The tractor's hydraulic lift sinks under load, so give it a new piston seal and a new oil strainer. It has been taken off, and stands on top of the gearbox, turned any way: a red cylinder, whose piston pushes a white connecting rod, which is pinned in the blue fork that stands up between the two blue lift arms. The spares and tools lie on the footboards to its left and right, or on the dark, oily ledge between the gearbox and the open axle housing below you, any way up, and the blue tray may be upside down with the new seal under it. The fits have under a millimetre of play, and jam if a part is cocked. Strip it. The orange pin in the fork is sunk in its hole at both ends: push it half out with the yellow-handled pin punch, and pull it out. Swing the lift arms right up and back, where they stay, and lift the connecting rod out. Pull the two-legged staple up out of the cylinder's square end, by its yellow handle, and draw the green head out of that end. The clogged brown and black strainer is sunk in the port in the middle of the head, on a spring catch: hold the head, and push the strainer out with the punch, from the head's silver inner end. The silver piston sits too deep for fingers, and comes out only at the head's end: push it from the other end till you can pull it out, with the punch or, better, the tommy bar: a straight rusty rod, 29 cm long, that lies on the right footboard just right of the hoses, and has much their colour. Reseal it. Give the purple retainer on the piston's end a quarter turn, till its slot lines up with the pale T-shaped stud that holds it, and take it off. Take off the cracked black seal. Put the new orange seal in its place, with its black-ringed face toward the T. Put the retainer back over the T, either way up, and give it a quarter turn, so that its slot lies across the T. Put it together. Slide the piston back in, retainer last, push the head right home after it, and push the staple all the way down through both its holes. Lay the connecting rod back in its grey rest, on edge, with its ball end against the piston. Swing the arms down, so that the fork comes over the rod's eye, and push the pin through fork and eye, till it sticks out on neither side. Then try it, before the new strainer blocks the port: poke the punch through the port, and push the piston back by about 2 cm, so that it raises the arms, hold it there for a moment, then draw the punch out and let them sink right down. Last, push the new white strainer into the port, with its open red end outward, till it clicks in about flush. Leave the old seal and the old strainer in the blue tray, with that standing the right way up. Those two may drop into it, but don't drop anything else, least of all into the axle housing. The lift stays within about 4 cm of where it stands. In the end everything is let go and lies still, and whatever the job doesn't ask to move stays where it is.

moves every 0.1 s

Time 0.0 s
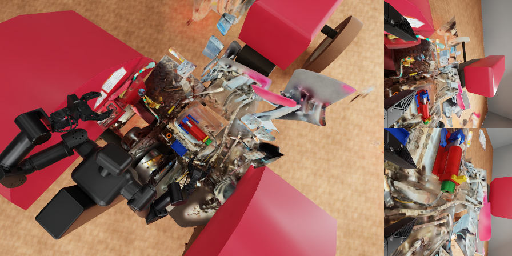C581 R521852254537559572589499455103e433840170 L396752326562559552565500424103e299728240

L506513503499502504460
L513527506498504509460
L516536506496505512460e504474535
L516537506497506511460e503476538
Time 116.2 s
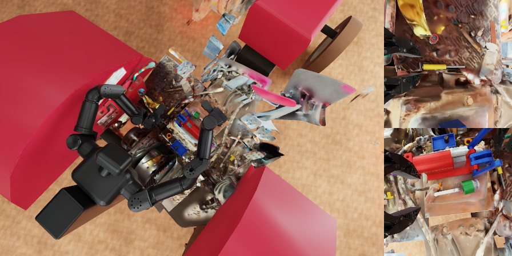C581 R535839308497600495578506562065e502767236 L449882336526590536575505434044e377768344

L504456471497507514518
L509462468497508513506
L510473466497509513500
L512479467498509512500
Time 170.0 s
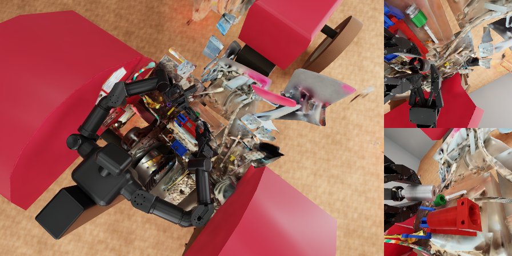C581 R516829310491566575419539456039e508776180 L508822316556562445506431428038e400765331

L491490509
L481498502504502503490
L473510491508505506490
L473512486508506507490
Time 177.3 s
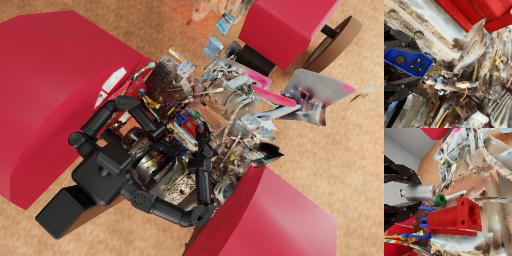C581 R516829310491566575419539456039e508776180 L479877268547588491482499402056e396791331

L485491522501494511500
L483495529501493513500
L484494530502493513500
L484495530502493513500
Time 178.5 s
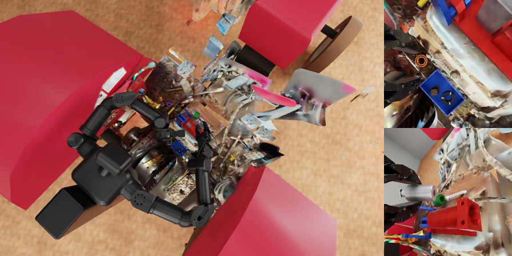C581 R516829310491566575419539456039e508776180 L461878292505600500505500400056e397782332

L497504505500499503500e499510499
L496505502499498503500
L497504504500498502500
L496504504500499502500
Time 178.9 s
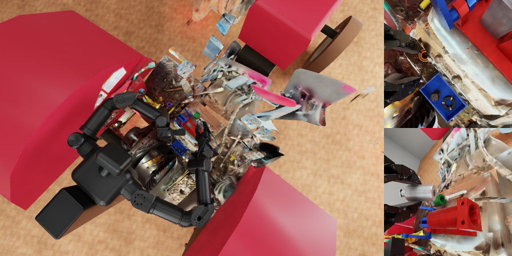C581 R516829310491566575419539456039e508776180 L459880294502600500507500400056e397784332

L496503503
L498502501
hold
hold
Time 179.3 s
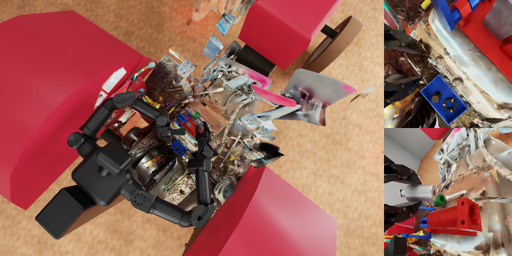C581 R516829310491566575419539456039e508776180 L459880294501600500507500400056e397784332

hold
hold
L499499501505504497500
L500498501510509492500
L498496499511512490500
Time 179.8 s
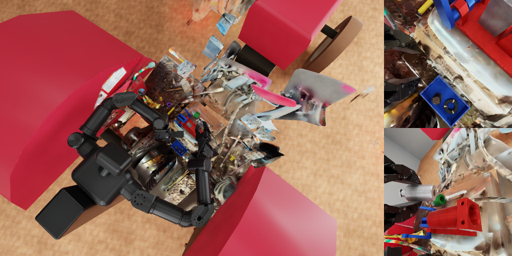C581 R516829310491566575419539456039e508776180 L459880295506600507502507400056e396784333

L496494499511512491500
L494494499513511492500
L494494497514510492500
L493495495514509493500
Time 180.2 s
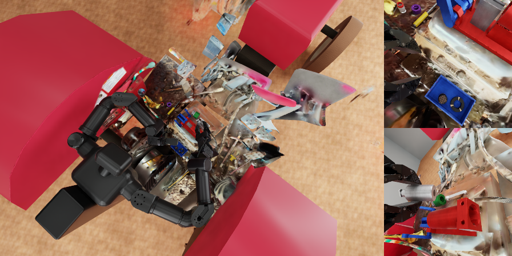C581 R516829310491566575419539456039e508776180 L457878296523594526488530405056e394784334

L493496494514508494500
L495498494508505496500
L497500495502503499500
hold
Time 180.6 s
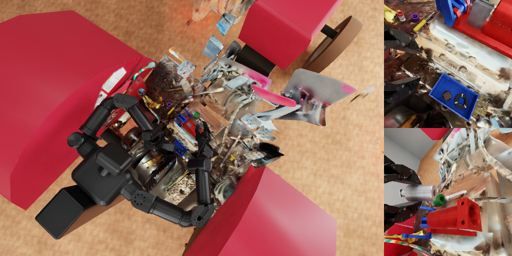C581 R516829310491566575419539456039e508776180 L456877294529590534484539409056e394785334

hold
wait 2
L503491503498507498510
L504483506495514497510
L505485509495516498507
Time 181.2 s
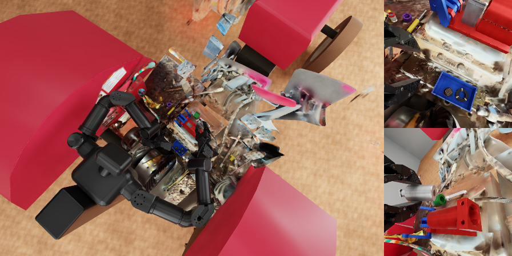C581 R516829310491566575419539456039e508776180 L456875295534591525471535411064e391782337

L504493506497517499500
L502497503498518500500
L501498501499518501500
L502497502500517502500
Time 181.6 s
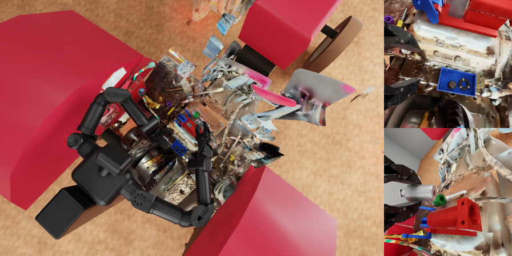C581 R516829310491566575419539456039e508776180 L457874295538592512448532421065e387777340

L502497501500518502500
L503496501500518502500
L500498502500518503500
L501498502501518503500
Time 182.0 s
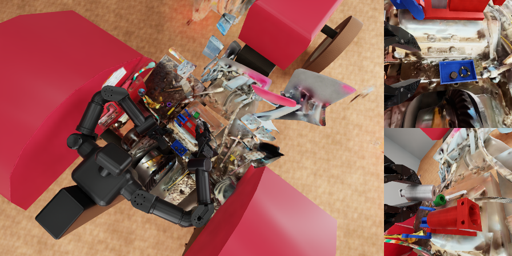C581 R516829310491566575419539456039e508776180 L458874295536593501427529438065e386771341

L500498502501518503500
L501498502501518503500
L500498503502518504500
L501498503502518504500
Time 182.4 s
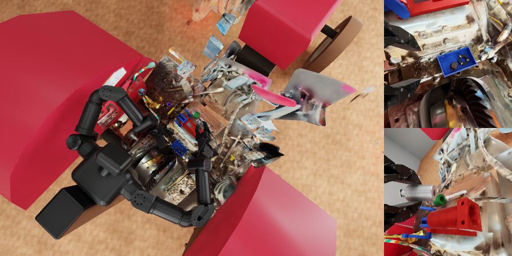C581 R516829310491566575419539456039e508776180 L458874295530595493411525461065e386764340

L502498504502518503500
L502498505502518503500
L502498505503518504500
L503498506503518504500
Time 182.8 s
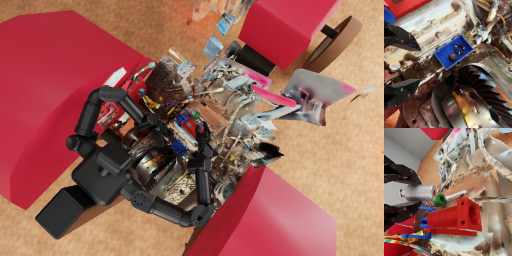C581 R516829310491566575419539456039e508776180 L458873295523597488403521484065e387758338

L503498505503518504500
L503499507503517504500
L503498506503517504500e504503498
L503499507503517504500e503507500
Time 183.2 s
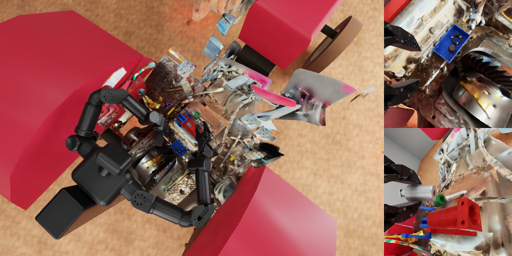C581 R516829310491566575419539456039e508776180 L458872297511599488402513515065e390756336

L504499503501517504500
L504499506502518504500
L504500508503518504500
L504500510504517504500e507511497
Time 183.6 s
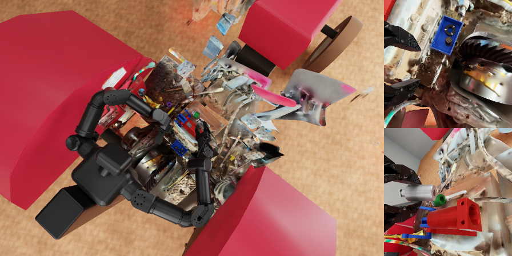C581 R516829310491566575419539456039e508776180 L459872300502599490409506541065e393757334

L504500512504517503500e506514499
L505499512504517501500
L505498516505516501500
L503498511503510501500
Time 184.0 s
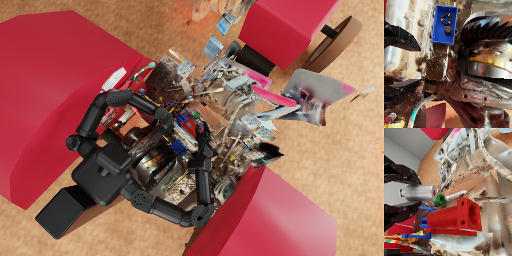C581 R516829310491566575419539456039e508776180 L460871305498600496421500561065e395761333

L502502509502503499500e495514506
L501506508502502499500e492518509
L499508502
L500506502500501499500
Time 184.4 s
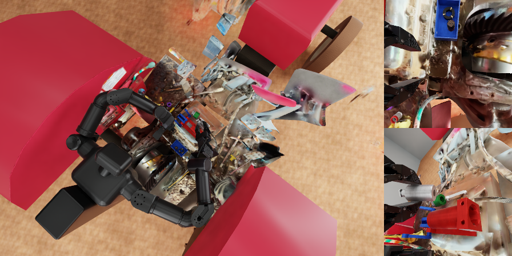C581 R516829310491566575419539456039e508776180 L460873309498600499423499564065e394765335

L501505505
L500505505500501499500e494513505
L500506505501501499500e493515506
L500505501
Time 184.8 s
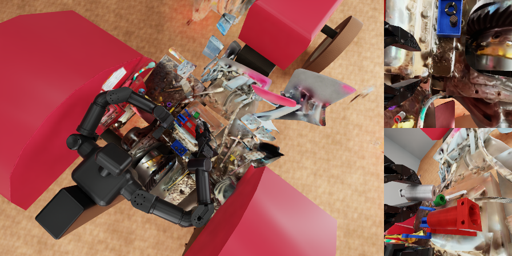C581 R516829310491566575419539456039e508776180 L461875311500600501424499565065e392768336

L500502499
hold
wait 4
L501505500
L502509500
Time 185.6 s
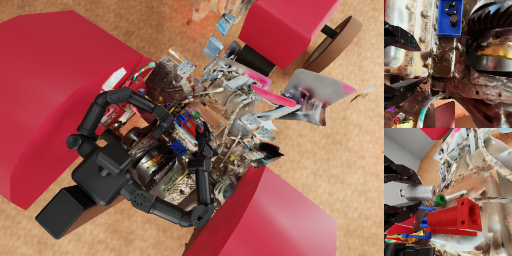C581 R516829310491566575419539456039e508776180 L461876311500600501424500565065e392769337

L501511498
L500510498
L500509499e498515501
L501509500e497517502
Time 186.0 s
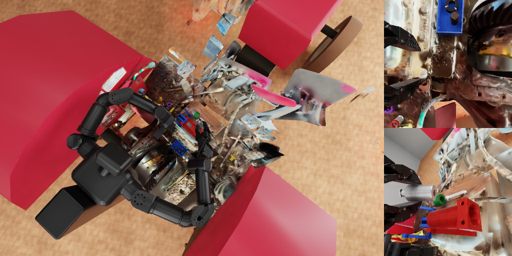C581 R516829310491566575419539456039e508776180 L462879312500600502424499565065e393772336

L500509497
L500506498
L501503499
hold
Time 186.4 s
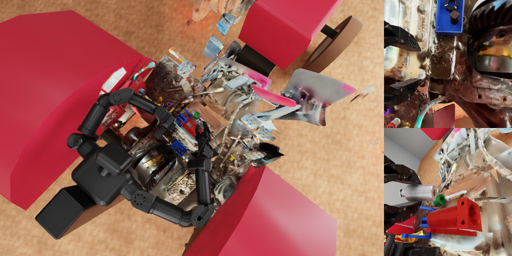C581 R516829310491566575419539456039e508776180 L462882311500600501424499565065e393776336

hold
hold
L500503499
L500506499
L499507500
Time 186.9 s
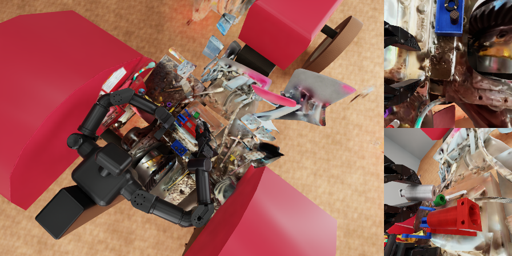C581 R516829310491566575419539456039e508776180 L462882311500600501424500565065e393776336

L499507500
L499508500e497513501
L499507500e496514501
L498507498
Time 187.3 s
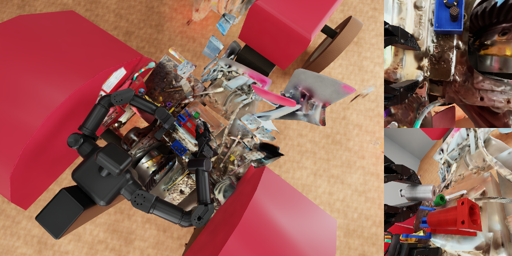C581 R516829310491566575419539456039e508776180 L462885311500600501424500565065e393780336

L499507499
L500506500
L500500500
L500500500
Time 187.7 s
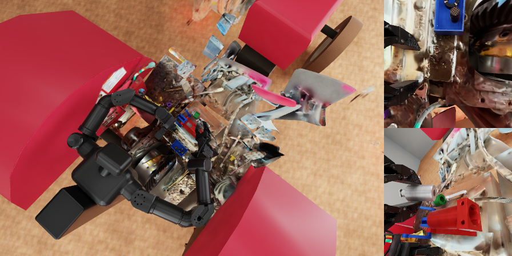C581 R516829310491566575419539456039e508776180 L463886311501600501424500565065e393781336

hold
hold
hold
hold
L496499499505500495500
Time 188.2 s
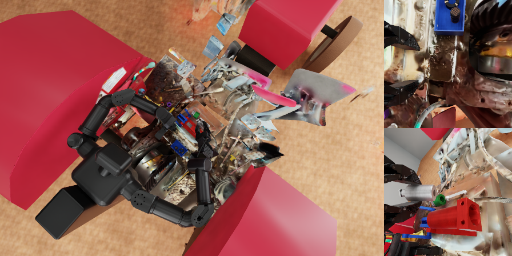C581 R516829310491566575419539456039e508776180 L463886311502600502424500565065e393781336

L494497497510500491500
L493495496506501494500
L496497498
L500498503
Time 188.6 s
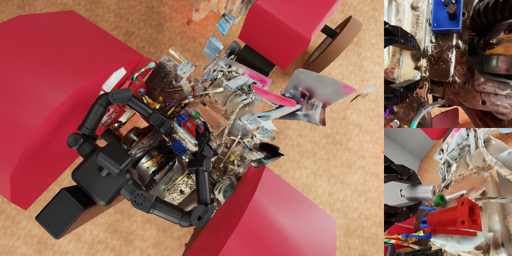C581 R516829310491566575419539456039e508776180 L461885310508599509424500565065e389779338

L500499502
hold
L501502502
L501505501
L501506501
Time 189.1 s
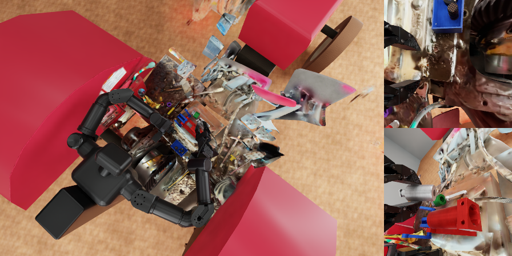C581 R516829310491566575419539456039e508776180 L462886310509599509424501565065e389780338

L500507501
L501507501
L500507501e499511499
L500507500e498512499
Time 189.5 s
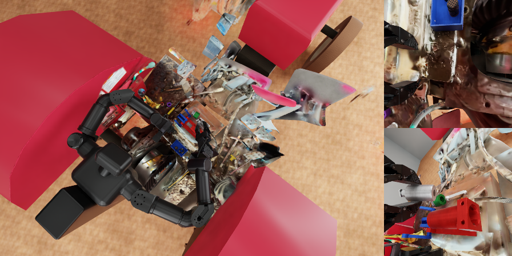C581 R516829310491566575419539456039e508776180 L462889311509599510424500565065e390782338

L500508500
L501507501
L502506501
L501507500
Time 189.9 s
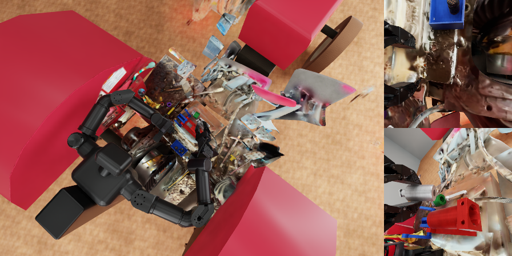C581 R516829310491566575419539456039e508776180 L462891311509599509424501565065e390784337

L500507500
L500504500e499508499
Le498506500
hold
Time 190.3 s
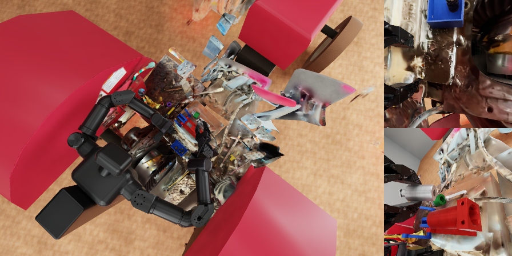C581 R516829310491566575419539456039e508776180 L462893311508599509424500565065e390787337

hold
hold
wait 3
L500500500500500500462
L500500500500500500462
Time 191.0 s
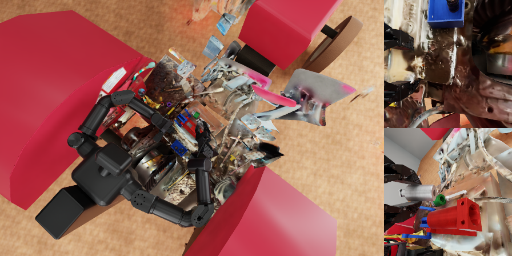C581 R516829310491566575419539456039e508776180 L462893311509599509424501565048e389787337

L500500500500500500470
L498501501501500501488
L498501501501500501490
L499501501500500500489
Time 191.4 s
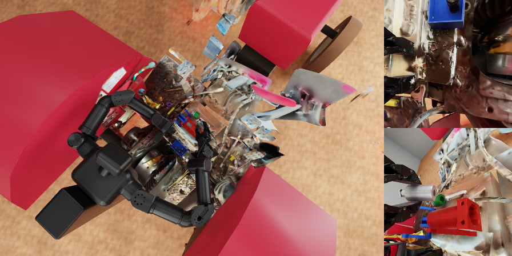C581 R516829310491566575419539456039e508776180 L462893311509599510424500565038e390786337

L499501501500500500489
hold
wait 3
L497480498
L496459496
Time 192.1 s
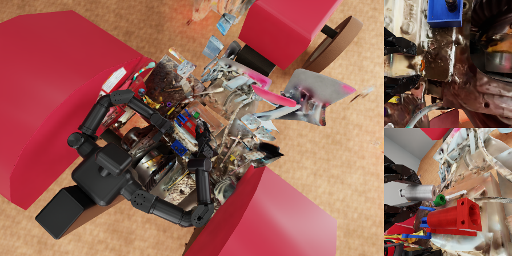C581 R516829310491566575419539456039e508776180 L460889311507599510424499565038e388784338

L501445495
L501444496
L510448487494497496490e495469505
L521452478488494494490e497474502
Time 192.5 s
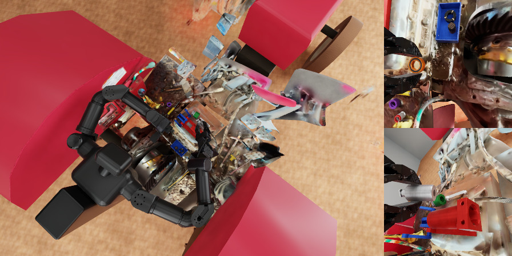C581 R516829310491566575419539456039e508776180 L461869306509600503422505562038e385774341

L529453482488492493490
L531455484487491493490
L533456490486490493490
L533456495486490494490
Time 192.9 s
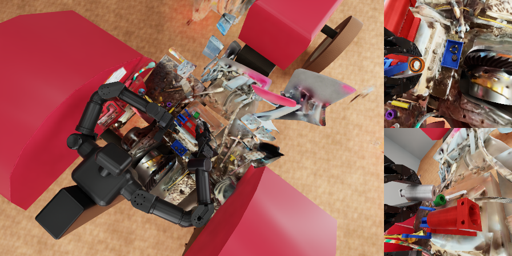C581 R516829310491566575419539456039e508776180 L473852300517598486415522549038e384770341

L533456500487490493490e500486499
L533456504487490492490e499485500
L531455513489490491490
L530455516489489491490
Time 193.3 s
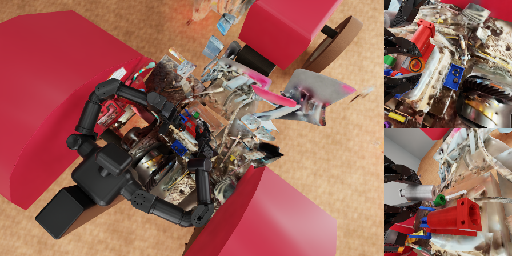C581 R516829310491566575419539456039e508776180 L484837302528592474413536533038e384766342

L529457520489490490490
L529459522489490488490
L529467523489490487490e494498503
L530473521490492487490e497500501
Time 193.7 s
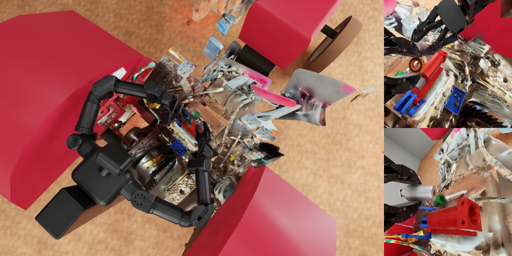C581 R516829310491566575419539456039e508776180 L497821311549580465418556512038e381766343

L522485517494494491490
L515494508495496494490
L510498502496498496490
L509498502496499497490
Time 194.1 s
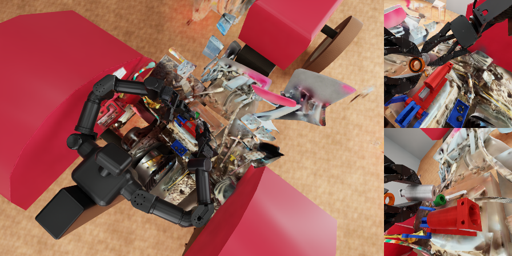C581 R516829310491566575419539456039e508776180 L502819316557574463422562504038e381768343

L508497500497499497490
L508498501497498497490
L508497501497499496490
L508497501497499496490
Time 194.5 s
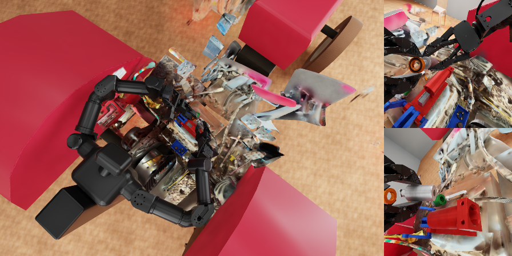C581 R516829310491566575419539456039e508776180 L505818317561570462424566500038e381770343

L505498500
L503498498
L502497498
L502497498
L502497498
L502496498
L501496498
L501497498
L501497498
L502497498
L501497498
L501497498
L501497498
L501497498
L501497498
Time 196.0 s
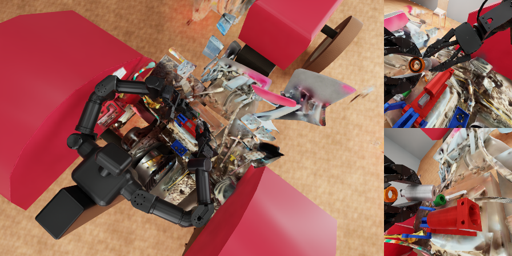C581 R516829310491566575419539456039e508776180 L506818317561569461425566499038e381771343

L501497498
L501498499
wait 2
L502502498
L504504498
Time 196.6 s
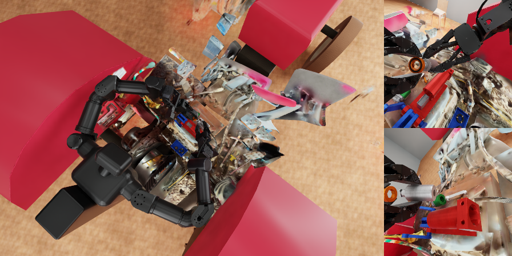C581 R516829310491566575419539456039e508776180 L506818317562568461426567499038e382771343

L504505498499500499490
L504506498
L504507498
L504506498499500499490
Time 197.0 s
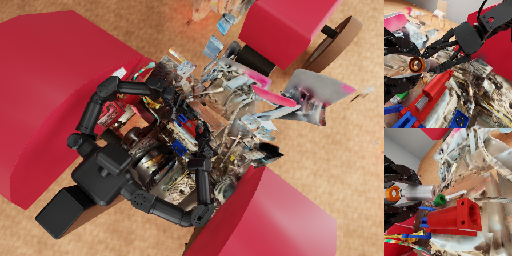C581 R516829310491566575419539456039e508776180 L508820316563567460427568498038e383773342

L504506498
L504507498
L504506496
L503506496
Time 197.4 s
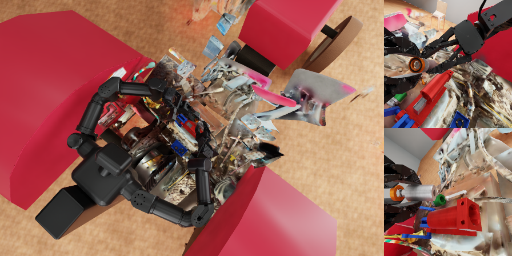C581 R516829310491566575419539456039e508776180 L509822315563566460427568498038e384774341

L504506497
L504506496
L504506496
L504506496
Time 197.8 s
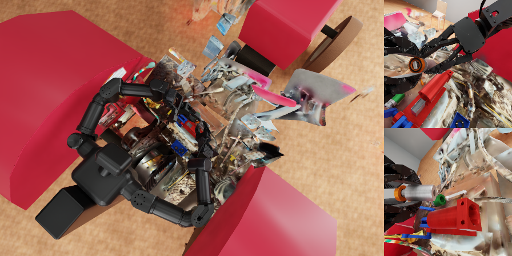C581 R516829310491566575419539456039e508776179 L511824314563566460427568498038e386775340

L504505496
L504505495
L504506495
L504505496
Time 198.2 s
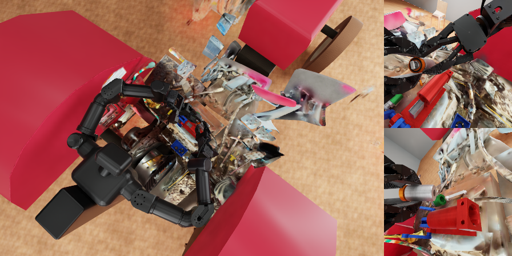C581 R516829310491566575419539456039e508776179 L513825312563566460427568498038e387775340

L502503497
L501502498
hold
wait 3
L500501499500500500529
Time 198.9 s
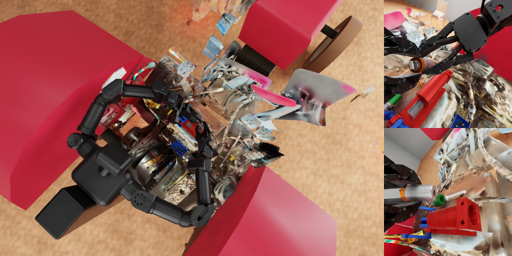C581 R516829310491566575419539456039e508776179 L513826312563566460427568498040e388776339

L500501499500500500528
L499501500500500500523
L499501501501500500509
hold
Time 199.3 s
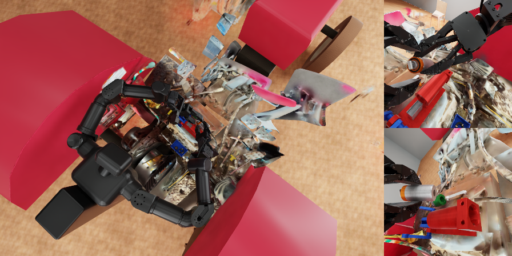C581 R516829310491566575419539456039e508776179 L513826311563566460427568498065e388776339

hold
L500499502
L500499502
L493492507
L486486513
L483481517
